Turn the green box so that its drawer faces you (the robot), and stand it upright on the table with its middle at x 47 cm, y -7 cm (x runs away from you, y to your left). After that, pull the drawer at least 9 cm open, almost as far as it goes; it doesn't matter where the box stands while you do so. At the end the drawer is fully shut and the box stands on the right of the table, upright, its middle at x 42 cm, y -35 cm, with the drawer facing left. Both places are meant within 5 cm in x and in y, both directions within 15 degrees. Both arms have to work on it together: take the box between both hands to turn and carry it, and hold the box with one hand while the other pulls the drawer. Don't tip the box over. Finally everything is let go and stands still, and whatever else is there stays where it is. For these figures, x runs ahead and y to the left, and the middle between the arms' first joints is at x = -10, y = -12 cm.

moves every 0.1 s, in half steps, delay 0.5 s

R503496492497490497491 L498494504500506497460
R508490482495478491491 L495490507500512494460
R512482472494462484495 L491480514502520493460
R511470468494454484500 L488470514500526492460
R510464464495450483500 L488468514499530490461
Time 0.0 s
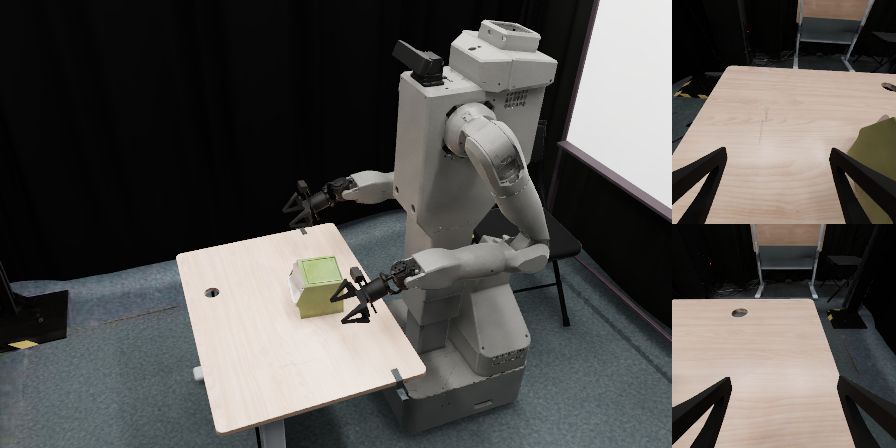C534 R454783682412535469467500595089e605775731 L497785567412536469466499594089e645774626

R511468462496450481500 L488468514498530489477
R511470462499450482500 L488472514498530489500
R510474464504450480500e372482597 L487472515498530489500
R510482466508448479500e356470601 L487478515496530487500
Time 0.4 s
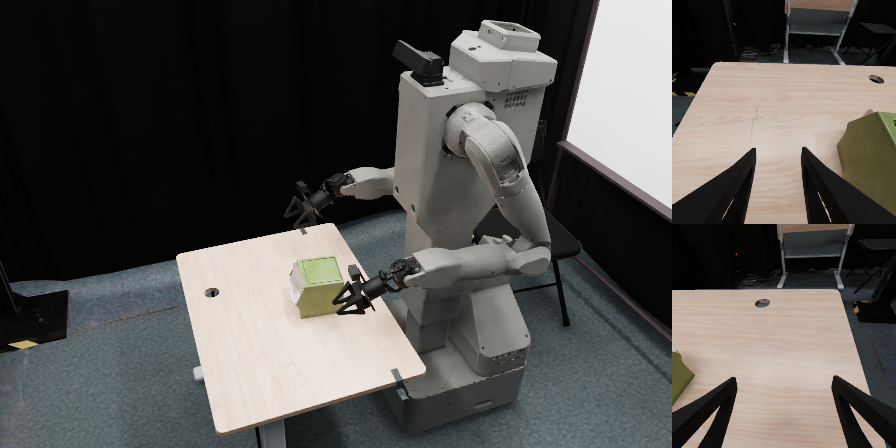C534 R457784679420541456455508589080e603775736 L497784569412540476473498596039e645774622

R517486460508442476500e339458600 L487482515495530488500
R517488457512436475500e317444596 L487486518495532488500
R517488457517432474500e296430591 L488492517496532487500e479474383
R519490455522428474500e278412581 L487496515493532487500e473468380
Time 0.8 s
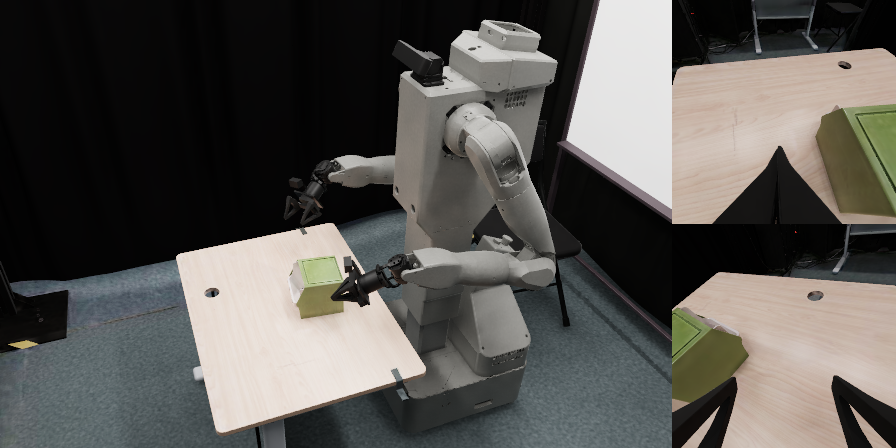C534 R461777670450548428427522565080e584774753 L494778574412548498496498600000e644775604

R519490455525426474500e260394567 L488504511492532486500
R520494457532422476500e245376551 L487504512491532487500
R521498456536416474500e231360528 L487504509492532488500
R526502454543408476500e218350502 L487504512492532488500e455450392
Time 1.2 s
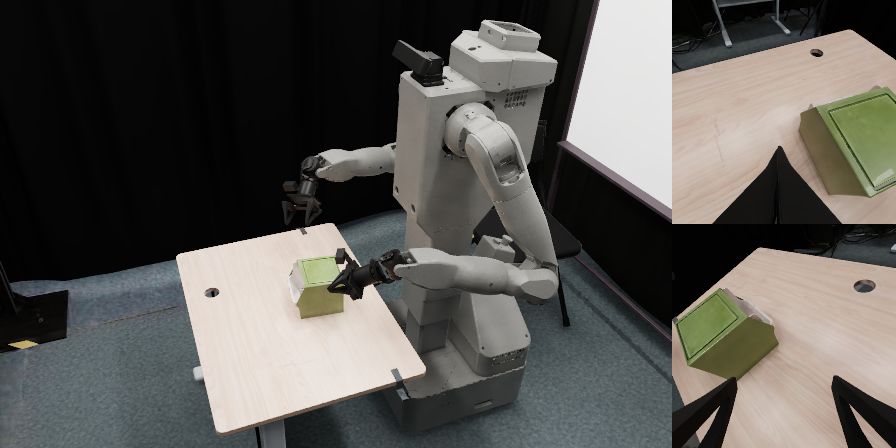C534 R464776662479554419414530542080e563770766 L492774579418555516518499598000e640773585

R526506454550400478500e207340472 L486504508489532488500e450446393
R523508460553400481500e216340458 L489502502489528491500
R518510467556402484500e223338446 L486496497490520495500
R509510483554414488500e253348451 L490498493493508498500
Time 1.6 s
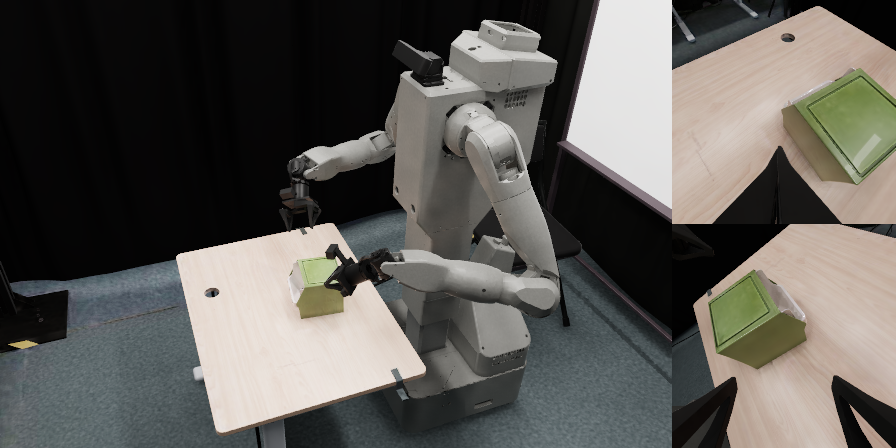C534 R468776654506559420409536520080e541763772 L489775584429562532540499592000e633767565

R502510496550424489500e281358458 Le495488483
R495508507547434492500e309368464 L503504497e502492490
R488508517543446493500e335380473 L503504497
R482504522537456496500e362392478 L502502496
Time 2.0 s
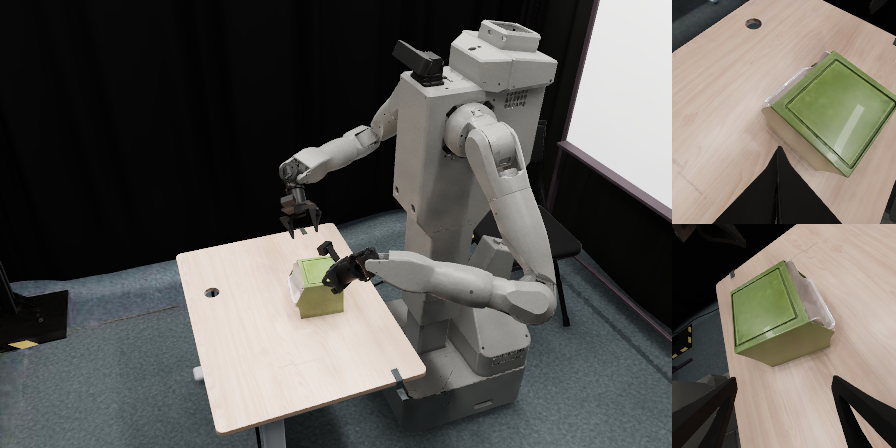C534 R472775646524562425408539503080e525757771 L488776587442569542558499581000e625759549

R479502525533464497500e387406484 L502502496
R476500525527474500500e411422490 L502502496
R475496523520482501500e434440493
R477494519513490502500e456456497
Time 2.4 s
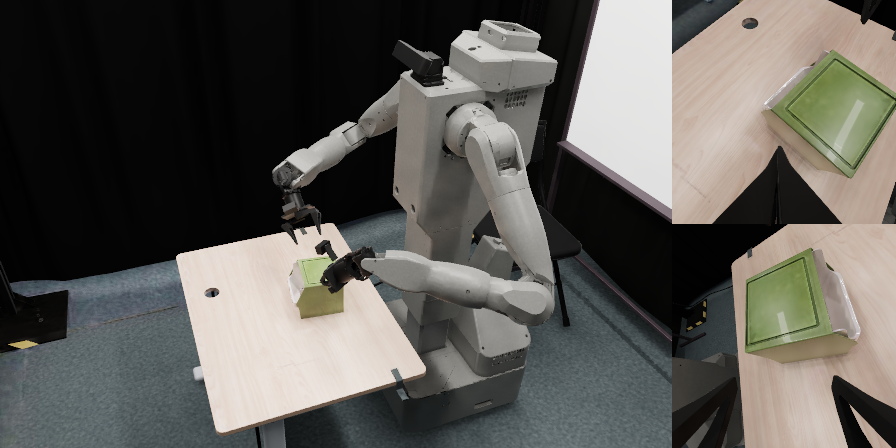C534 R476776642539566436410542489080e512752768 L487776588443570543560499580000e623757546

R478492512507496505500e479476501
R490492507
R498498504
R501502504
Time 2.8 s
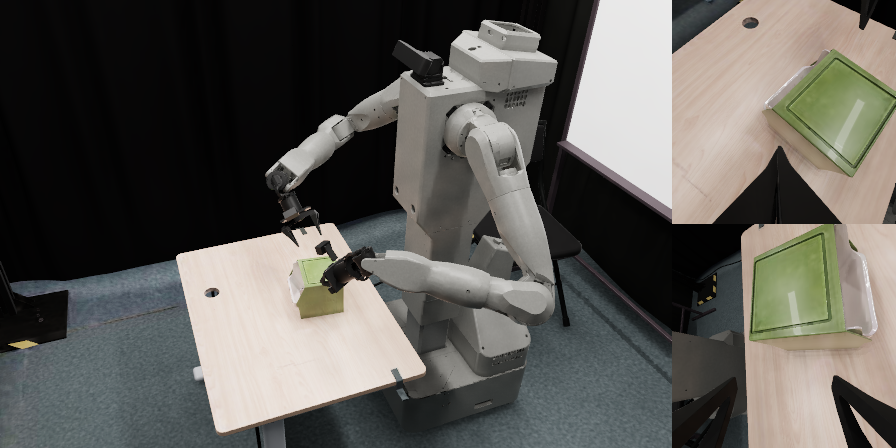C534 R476778642549571450413546480080e500744766 L487776588443570543560500580000e623757545

R501502504
R501502504
hold
hold
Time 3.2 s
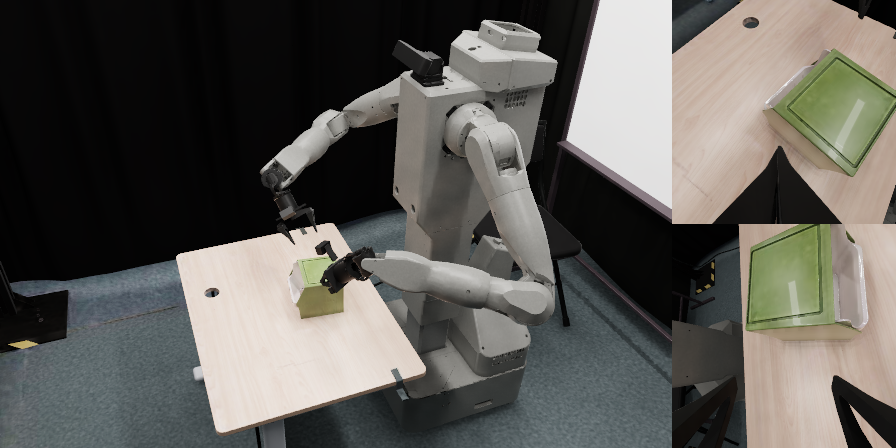C534 R473776644549574454413545479080e495739765 L487776587443570543560500580000e623757545

hold
hold
hold
R503520494500502500500 L499520501
R506540489 L499540501500502500500
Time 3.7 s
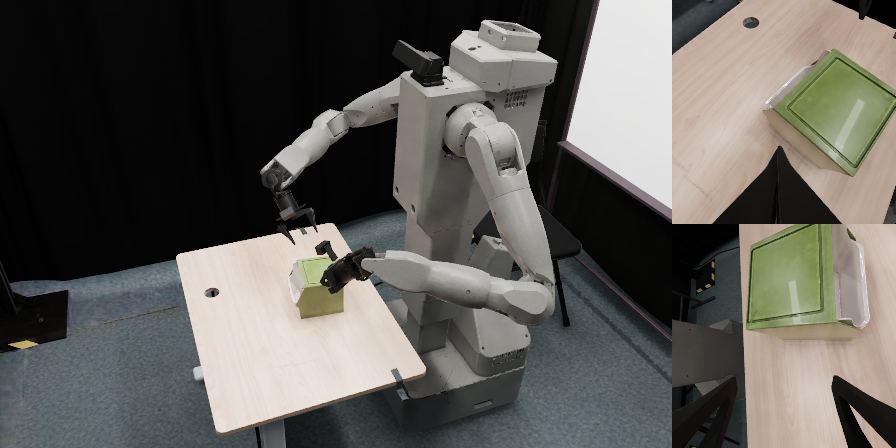C534 R473776644549574454413545480080e496739765 L487776587443570543560500580000e623757545

R510562485500504497500 L500562506500504500500
R516572477 L502574511
R515556481e506516486 L501556510
R512554475500502500500e501514483 L498552518501502499500e497506506
R505552468 L496558525e494508508
R495540472 L496546523
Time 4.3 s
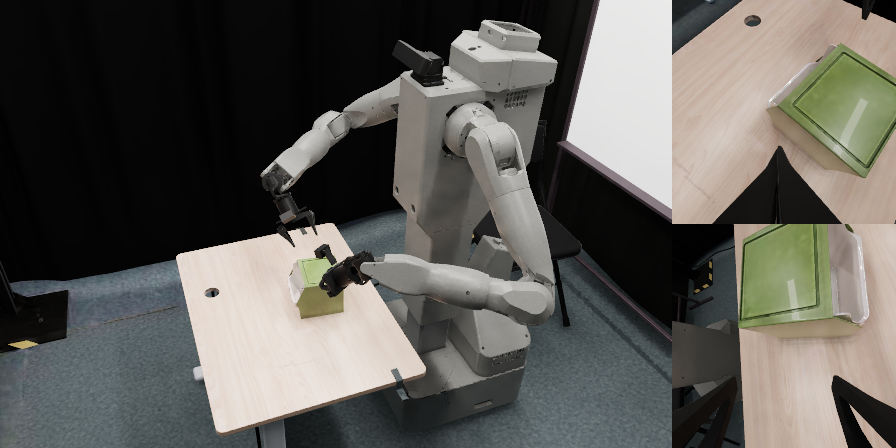C534 R473779644548575454413545481080e496740765 L486778586443570542560501580000e623757545

R507522466 L492526521
R511514465 L490510531
R505508470 L492502529
R502502479e488494490 L498502521
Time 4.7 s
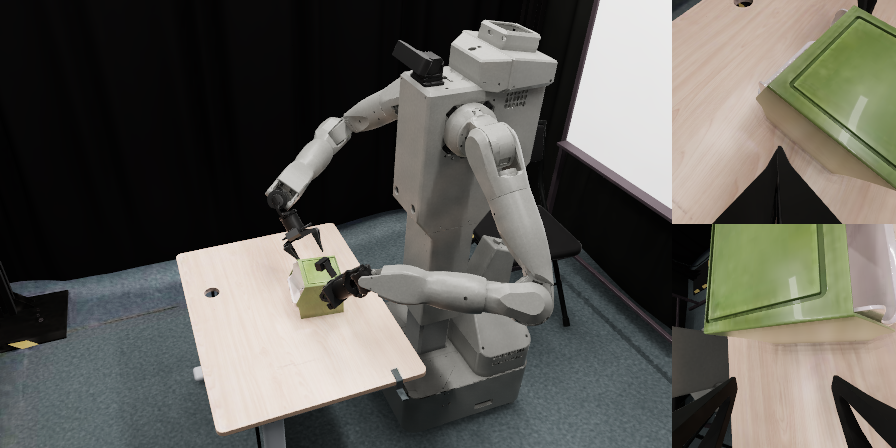C534 R477794640549575455413547483080e499745761 L486793589444570544562501578000e624759548

R501500486e485486498 L497498511
R493494490 L497498511
R489492491 L498498513
R495494488 L499498514e493496493
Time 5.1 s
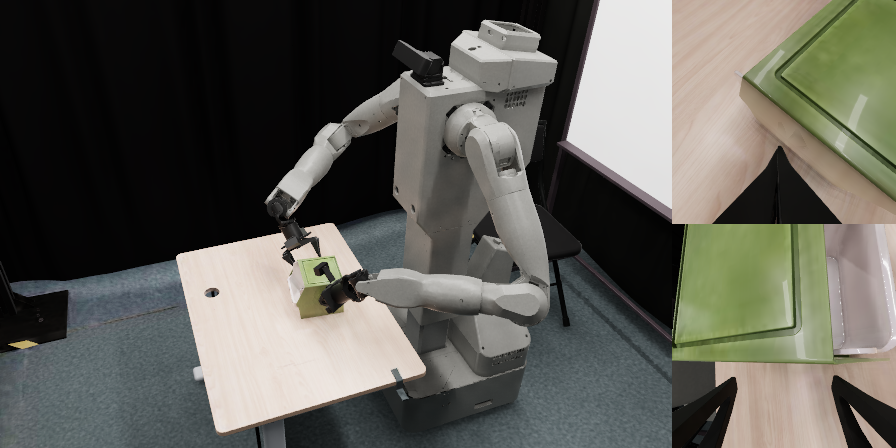C534 R477798634548574454413546483080e498748757 L485799593444571544562500578000e623761550

R498496489 L499498517e493496493
R499496484e486488497 L499498520
R505490479494500500500e485486495 L507496531507506499500
R509482478492498500500 L512492549511508498500
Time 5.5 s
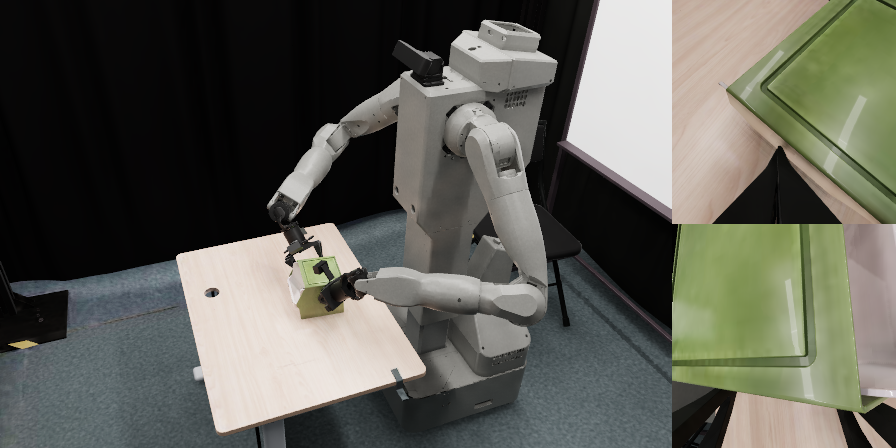C534 R479800632549575455413547483080e497747755 L485799595444571544562500579000e622762551

R514472476490498498500 L513478559516510496500
R517458471490496495500 L516464567517512498500
R515444472492496497500e480480496 L513450564518514499500
R511432474490498498500e475472499 L512438560518514502500
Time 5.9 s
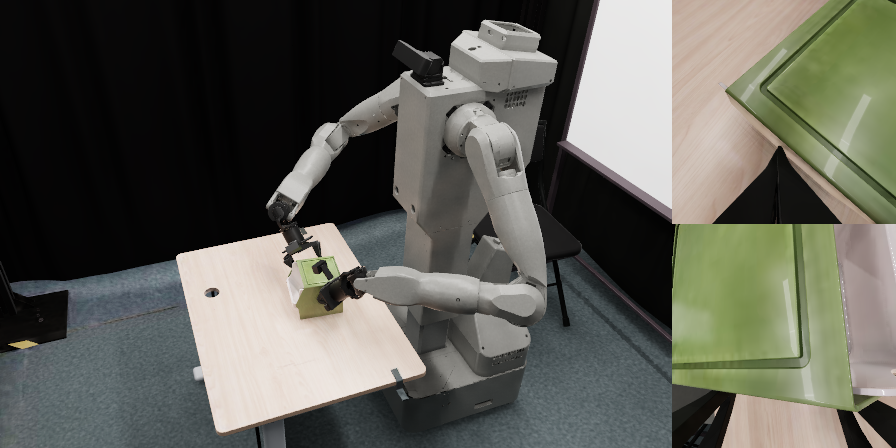C534 R478800632548575455413547484080e496747755 L484799594444572541561502579000e621761550

R507436472489496500500 L512450560518512502500
R505454470487496498500 L515470560517512501500e496498496
R512472472490496498500 L518486560517512498500e499498499
R515476472489496497500 L520488560517514498500
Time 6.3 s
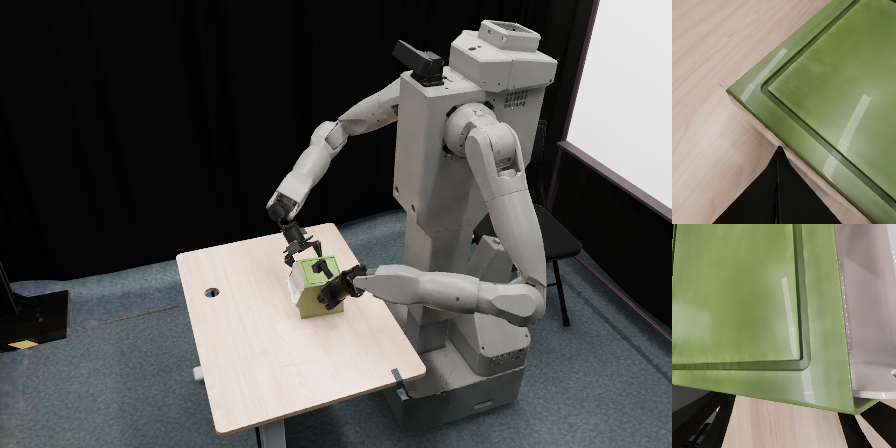C534 R479799632549575455413548485080e494745755 L485798595445573541560501580000e621761550

R512474472489498497500 L518486560517512498500
R512472472489498497500 L518486560517512498500
R514472471489496497500 L518486560516512499500
R512472472490496498500 L516486559516512499500
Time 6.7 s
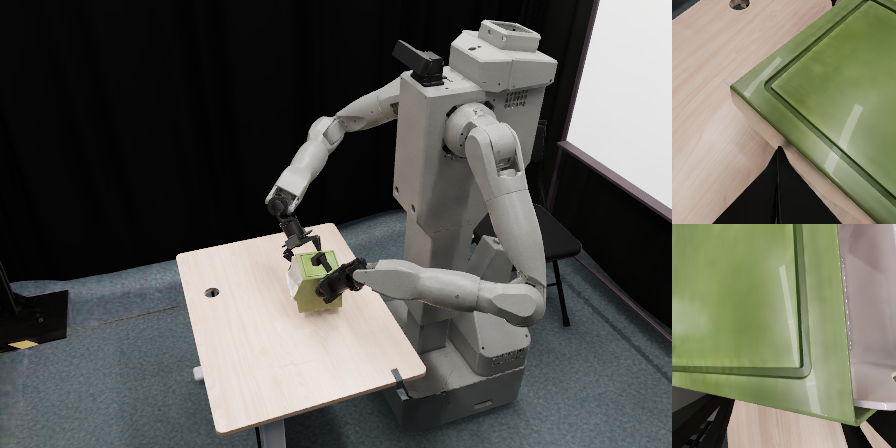C534 R478794632548575455413547485080e492741756 L483792594443572541560502580000e620760548

R512472472490496498500 L516486559516512499500
R509472475490504498500 L508486561516520499500
R508472476489512500500 L500486562517528498500
R506472480487522498500 L489484568518538499500
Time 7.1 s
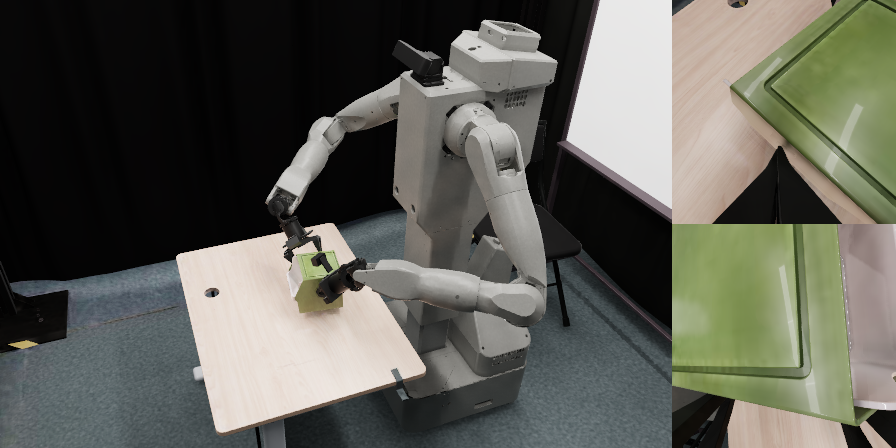C534 R478794632549575455413547485080e492742756 L484793594444572541561502580000e620760548

R508476485489528500500e529512528 L480478570518544499500
R508482488490532501500e519496535 L479478574518548499500
R502478490493532501500 L476474577518550499500
R495474488493534501500 L474472578518552499500
R493478490493536501500 L473474580517554498500
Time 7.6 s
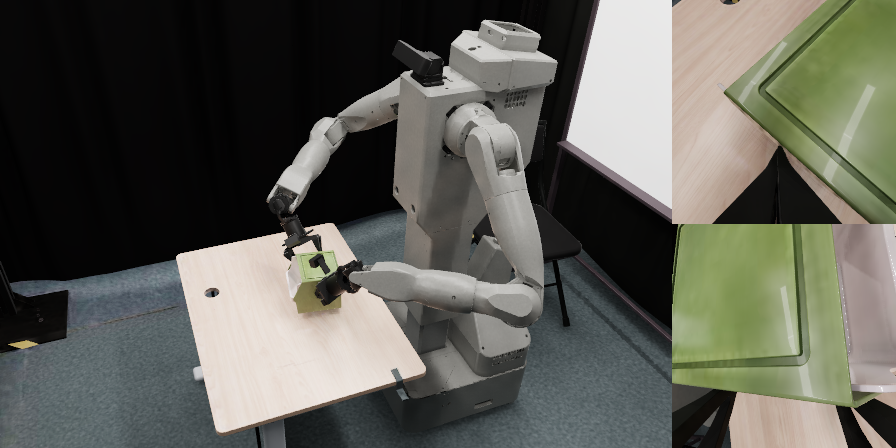C534 R478793632545575452412547491080e494743758 L482794595447573544566502575000e616759545

R490482493494536503500 L476478583517554498500
R488486492494538503500e532512520 L476480585517554498500
R488490492496538504500e521502519 L477480584517554495500
R474480489493540507500 L476478580516552496500
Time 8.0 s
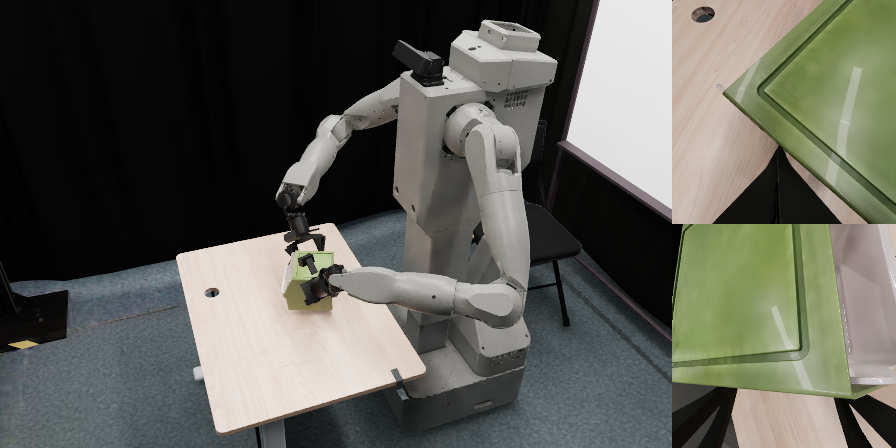C534 R478793633532574441412547511080e500744766 L474794596459573555581502559000e602756541

R464472484491542508500 L473478574513548496500
R467478482491544508500e512504508 L478484570510548496500
R467478482491544508500e507500505 L482490569510548496500
R458472487493542510500 L482490571512548495500
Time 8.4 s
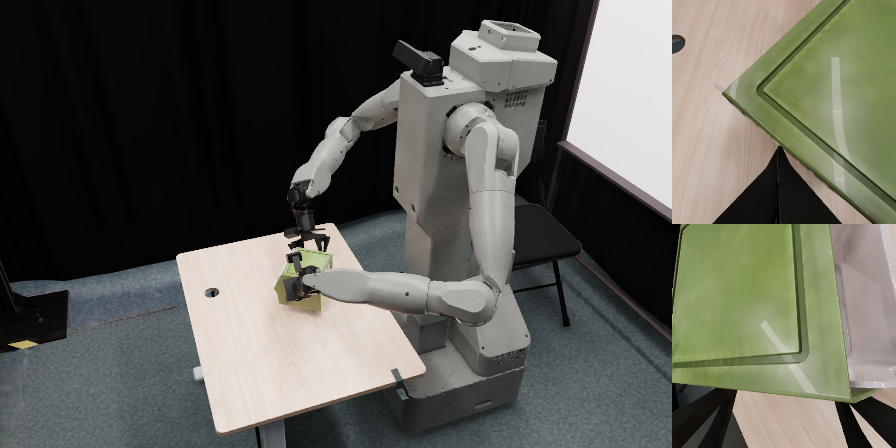C534 R479794635518575437418547533080e509748770 L465794600476572565594500534000e584754541

R448468488491544511500 L478490567509546495500
R451472485493546510500 L481492562506546495500
R452474487494546508500 L485496560505546493500e406466546
R448474488494546511500 L485498560505546493500e406460546
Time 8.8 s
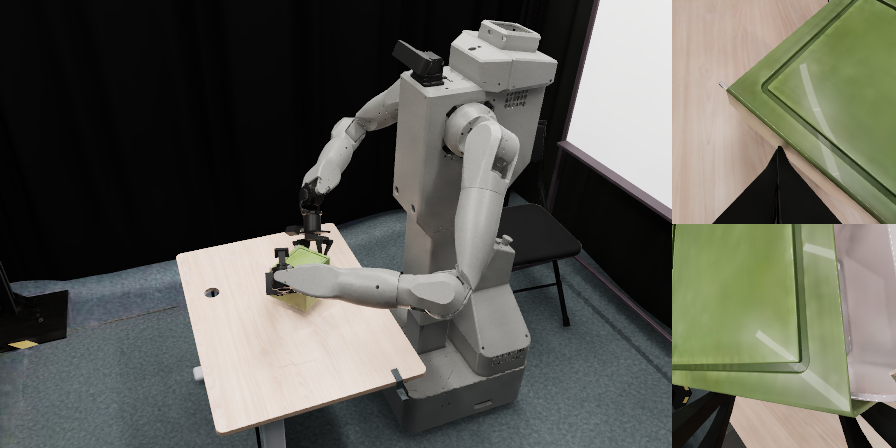C534 R479794635501576435429546553080e514749773 L456793605494572570600500508000e566751546

R442476488494546511500 L484498553505548493500
R438476489494546511500 L480498552503546494500
R438482495495542513500 L487504553503540494500
R441486498497540511500 L494512549502536493500e430460562
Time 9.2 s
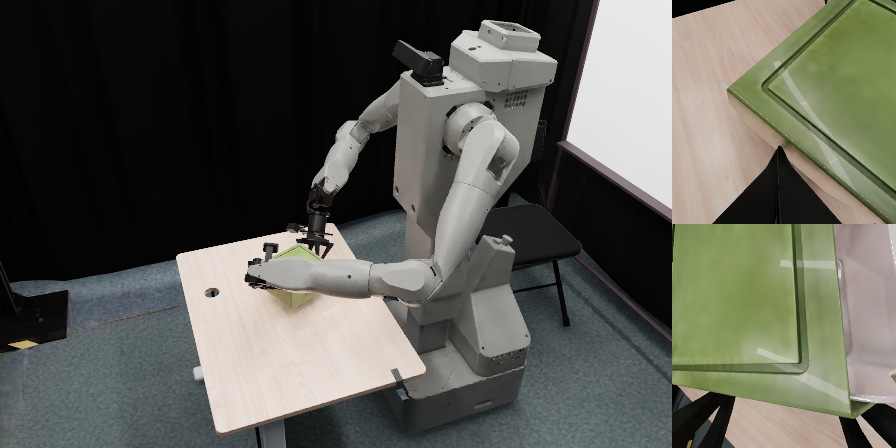C534 R477794634484576437444545569080e518753772 L448793611512571570598501482000e548747555

R443488501497530511500 L503514538500526492500e448462540
R442484499495522513500 L506510524499520493500
R445480499495514513500 L508504517500512494500
R455484504498510510500 L515510516500508494500
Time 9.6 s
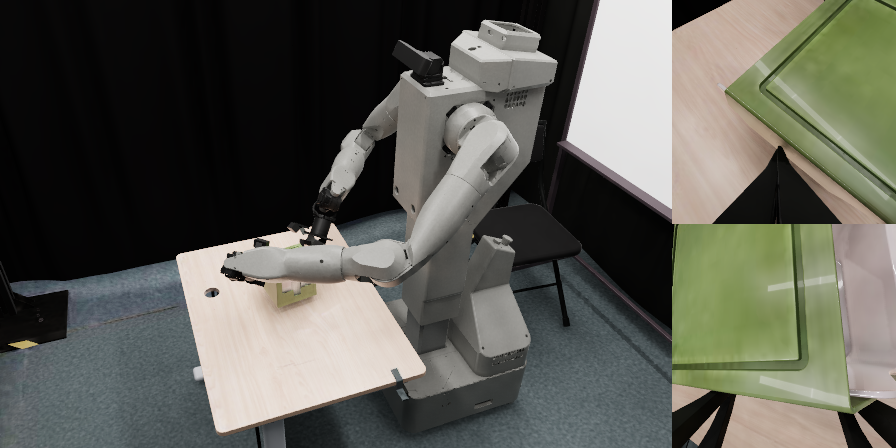C534 R475794632470575442460546580080e523759768 L442793616527571565592501460000e533741564

R465488503497508508500 L517512512500506494500e493486495
R469490502497506508500 L514510509502504496500e490480490
R475490499497506506500 L506502503500502497500
R479490498497506506500 L500498503500502500500
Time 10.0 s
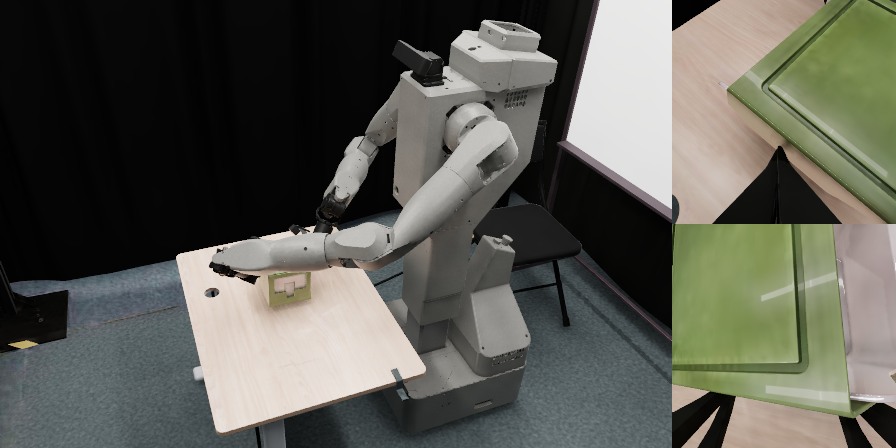C534 R473797631460576448474545585080e527764763 L438795621538571559584501446000e522733572

R498492504497504503500 L486502499
R519494512e508494514 L470500495e467474538
R532470517501486504500 L462472497499484496500e477466505
R539448521504468504500 L454434491494466497500
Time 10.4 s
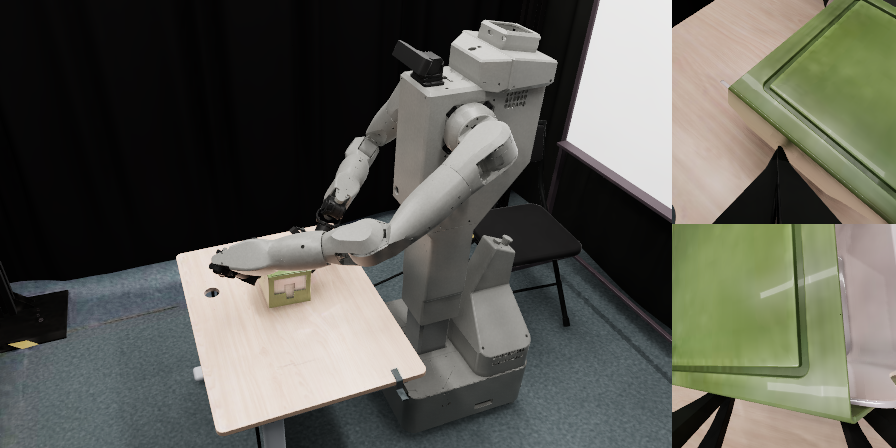C534 R474799631461576448474545585080e527764763 L438797621538571559584500445000e520731573

R522438529504462507500 L463420472494460497500
R503434535504464510500 L482432451495460494500
R487438542504464510500 L501446448496460493500
R483444543504462510500 L513456450497462491500
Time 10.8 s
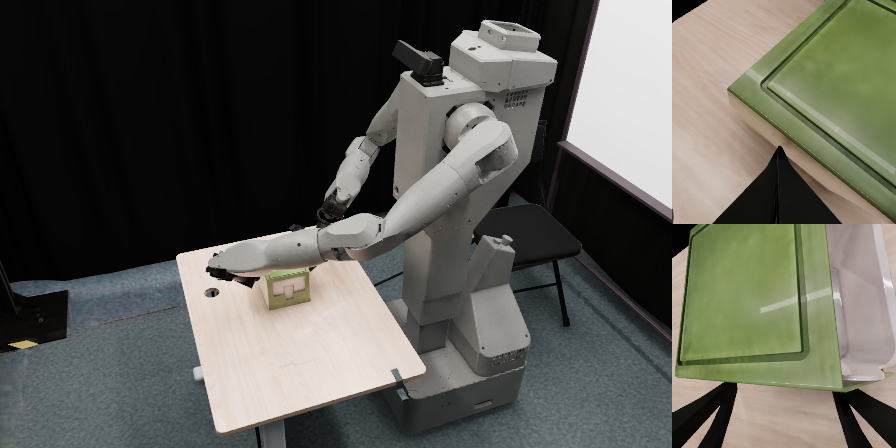C534 R473797632458574448475546585080e528764763 L437799621540570559583500444000e518729576

R468458548504464510500 L527464453497462491500
R457468551502464511500 L534472452497460491500e571488406
R443482553502464511460 L553484451497462491540e581494408
R430492557505466512460 L559494446497462491540
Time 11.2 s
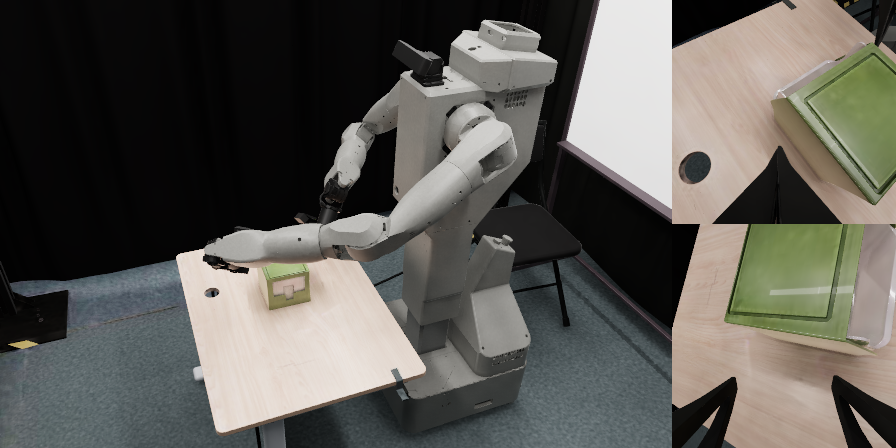C534 R480788636469574440453542577080e523754774 L429785619527571565594495466000e519723566

R448496538505482509460 L545502461499474493540
R473496515501498504460 L528506480500490494540
R474500510498484504471e474466505 L533504489500482494537
R454502521498468504489e463454504 L553498489502468493522
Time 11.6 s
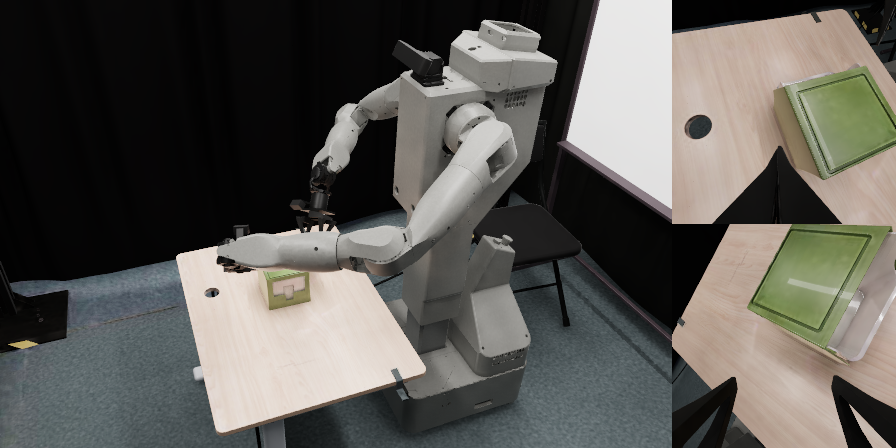C534 R477778645486572432427539557073e515739785 L433776609510571569599489497005e531721547

R438494525500476508500e465454503 L551498488503480494508
R404482523501476516500e458462493 L559514475500476492500
R412486511501468513500 L560512482497466491500
R441492501500480508500 L562502508503480492500
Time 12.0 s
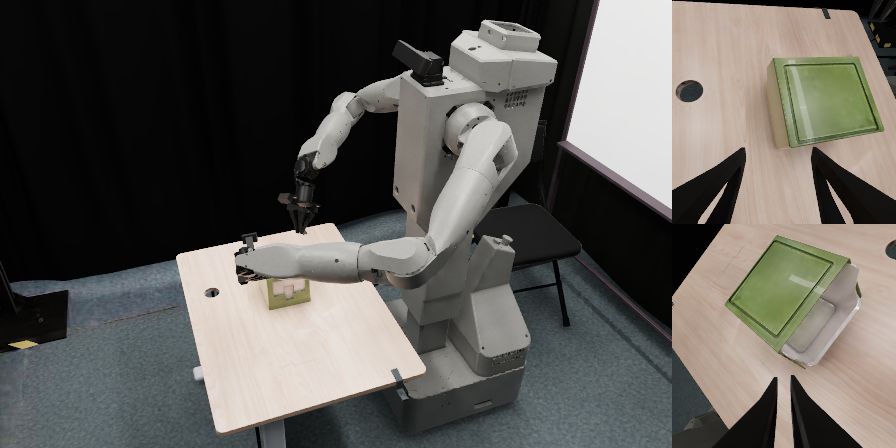C534 R469777651491573432419534547005e511730789 L440777601501573569598485514064e544721536

R438490489498482507500 L561508509502480493500
R440494482497472506500 L559508508499470493500
R433496483497480508500 L562498516503480492500
R432484473495480510500 L569510518502478490500
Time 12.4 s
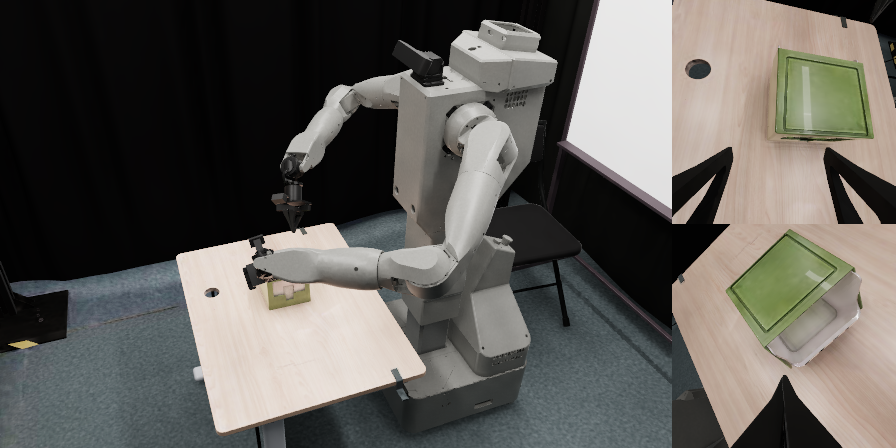C534 R460778655504573432409531529000e505724789 L448776598489573568592482534079e556723529

R439488467495470507500e444492443 L564512519500468492500
R440494471497478508500 L564508531505480493500
R442486455494474508500 L562514541505478490500
R444488446494468508500 L552514542502468490500
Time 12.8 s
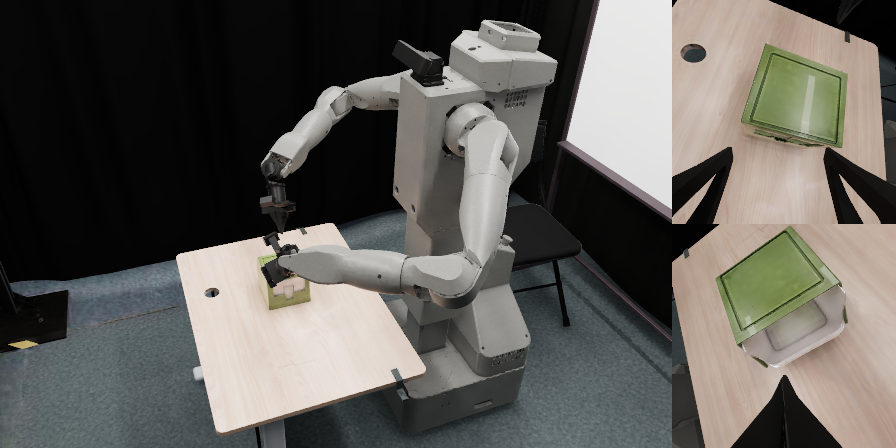C534 R450779654513574434405528513000e498723782 L459775601481572567585478548079e570725524

R452492454495478507500 L547508539503478492500
R468490442493478507500 L552514559506480489500
R473496435493470507500 L541514565505470490500e521522511
R471506451498478507500 L533510559506478495500e506506503
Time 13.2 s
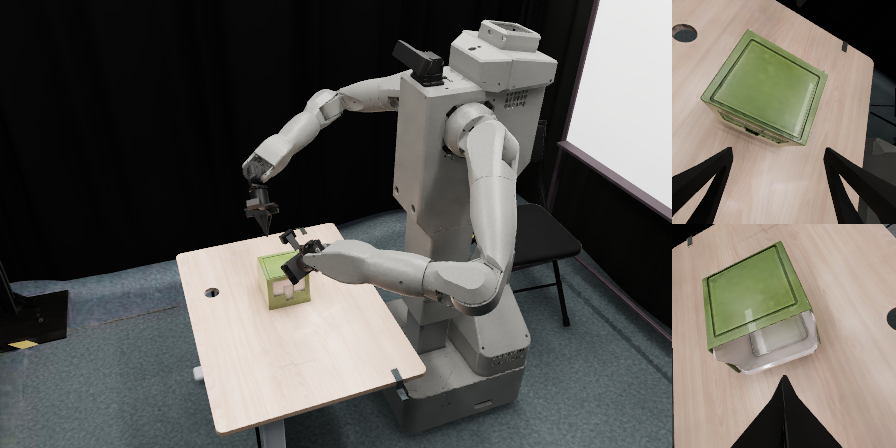C534 R440779650522573435403525495000e489723773 L470776604472572563574474563079e582729522

R482494440496480504500 L527504559506482495500
R489490444494478503500 L514494550503482497500
R476498451495482507500 L511498547503484497500
R489498456496484504500 L519506553506488495500e487508507
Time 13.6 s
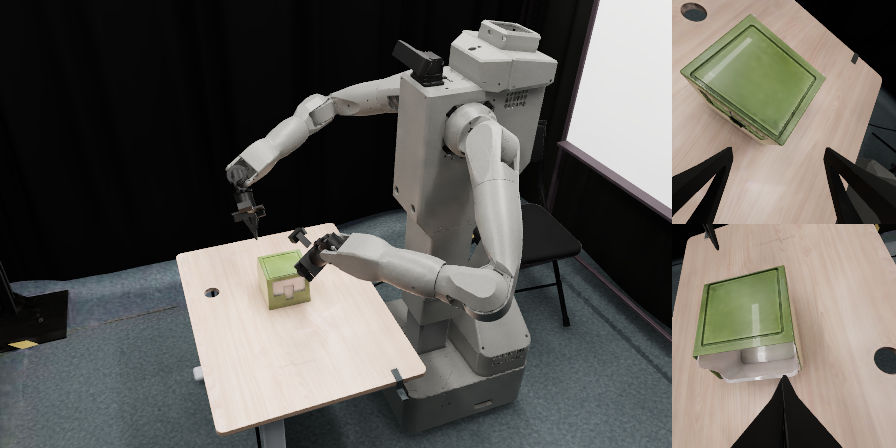C534 R432778642531572438405520476000e481723760 L476777611463573557558471576079e589734524

R496498469497490503500 L518506540504492496500e485490495
R494498476499492501500 L505492523501494499500
R494498479499492501500 L490484507500492503500
R489498480497492503500 L504496519503494500500
